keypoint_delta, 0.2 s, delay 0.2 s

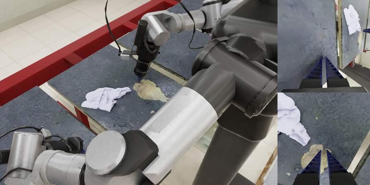R 5 723 766, -25 96 8, 30 0 95, 21. L -202 726 396, 20 81 55, 61 -54 57, 11. Camera 745, 0 73 69, 100 0 0

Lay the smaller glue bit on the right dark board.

R500509502502501504500501495 L500500500503498503497502497
